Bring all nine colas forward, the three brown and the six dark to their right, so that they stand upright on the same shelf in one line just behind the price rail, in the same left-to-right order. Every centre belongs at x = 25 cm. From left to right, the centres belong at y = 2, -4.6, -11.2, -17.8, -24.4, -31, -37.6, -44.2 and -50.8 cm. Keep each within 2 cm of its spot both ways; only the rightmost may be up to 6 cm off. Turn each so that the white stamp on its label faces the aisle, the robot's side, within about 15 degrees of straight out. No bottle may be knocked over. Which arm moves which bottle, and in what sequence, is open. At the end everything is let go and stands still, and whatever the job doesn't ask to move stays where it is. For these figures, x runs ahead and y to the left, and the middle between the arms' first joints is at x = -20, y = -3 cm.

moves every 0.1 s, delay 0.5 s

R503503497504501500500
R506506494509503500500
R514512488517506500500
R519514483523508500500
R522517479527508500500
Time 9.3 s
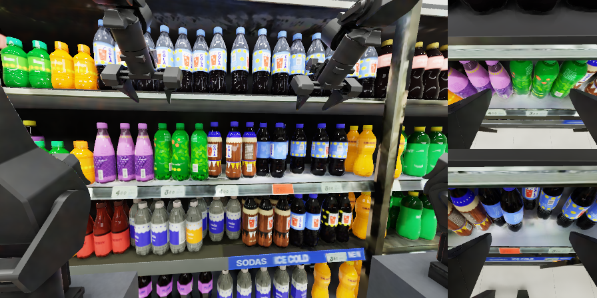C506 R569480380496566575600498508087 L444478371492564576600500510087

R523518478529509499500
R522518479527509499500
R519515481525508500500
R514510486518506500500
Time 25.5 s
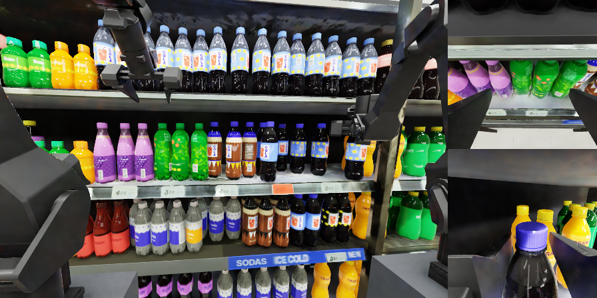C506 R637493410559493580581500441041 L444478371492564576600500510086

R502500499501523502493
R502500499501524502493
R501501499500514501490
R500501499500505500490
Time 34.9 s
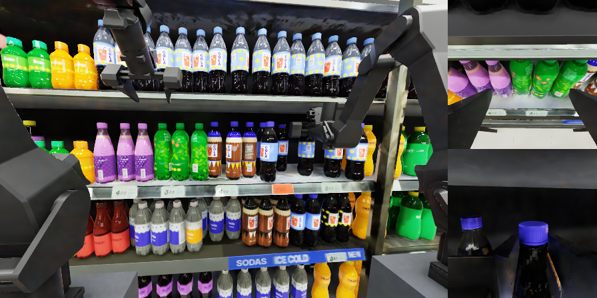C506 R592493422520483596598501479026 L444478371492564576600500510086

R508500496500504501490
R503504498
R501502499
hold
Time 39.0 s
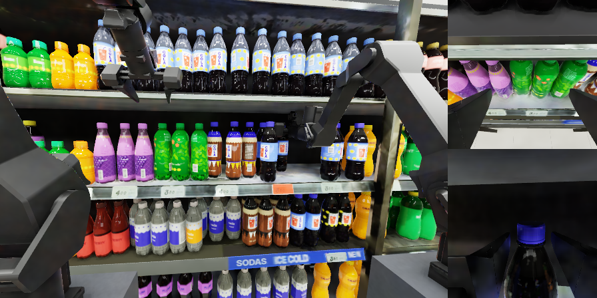C506 R569493442483482597598501518039 L444478371492564576600500510086

hold
hold
R500495500502500500490
R500490500
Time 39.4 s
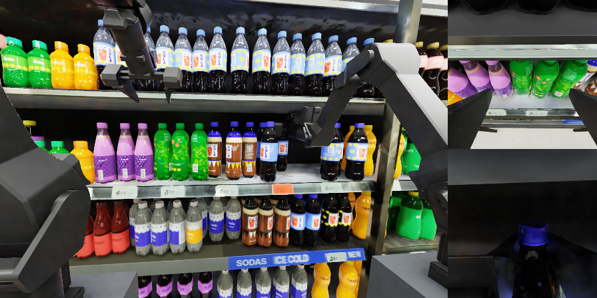C506 R569493442483482597598501517026 L444478371492564576600500510086

R501493491
R503496482501501500490
R505497466502503500490
R506497456502504500490
R507498452501503500490
R506497454501502500490
R508497457
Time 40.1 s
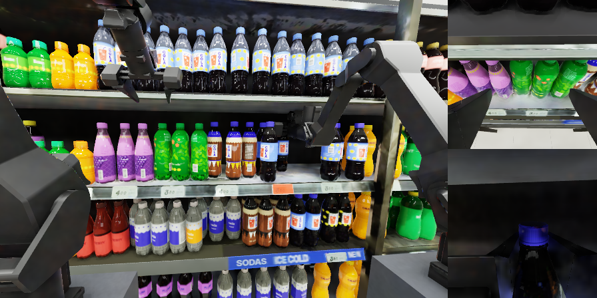C506 R569493441484483597599502517025 L444478371492564576600500510086

R510497459501499500490
R509497469
R506497479501498500490
R503500490
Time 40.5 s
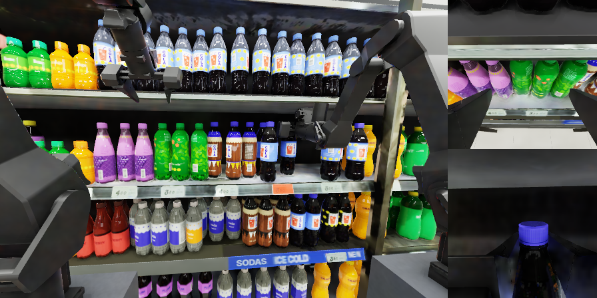C506 R572493424488482598599501513025 L444478371492564576600500510086

R502503495500499500490
R500502499
hold
hold
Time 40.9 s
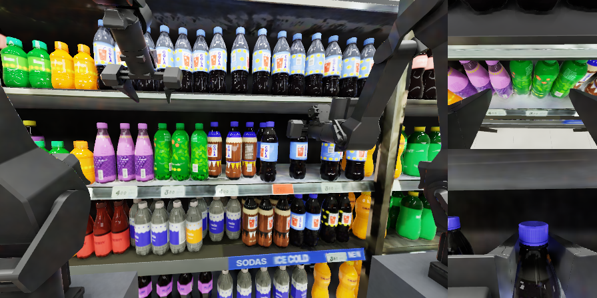C506 R575493410487483598599501513025 L444478371492564576600500510086

hold
R499499500500500500504
R500499500500500500490
R500499500500500500493
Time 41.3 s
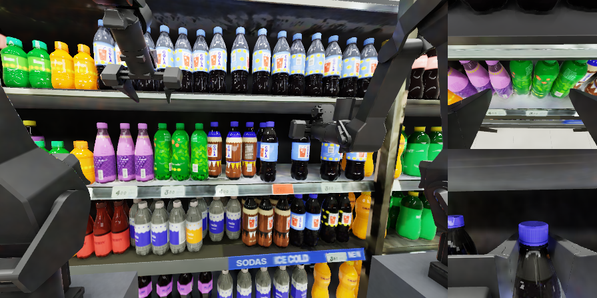C506 R576493408486482597599501514025 L444478371492564576600500510086

R500499500500500500493
R500499500501500500522
R500499499501501500522
R500499493500502500515
R500502486499503500500
R498503480499504500500
